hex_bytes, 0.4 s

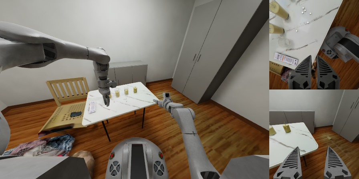R 265 529 605, 2 51 86, 100 -2 -1, 119. L -241 469 480, -7 99 -7, 71 0 -70, 21. Base. Camera 601, 0 55 84, 100 0 0

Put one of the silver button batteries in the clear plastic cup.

800800800800800800025800800800800800800D178FE7D77A3
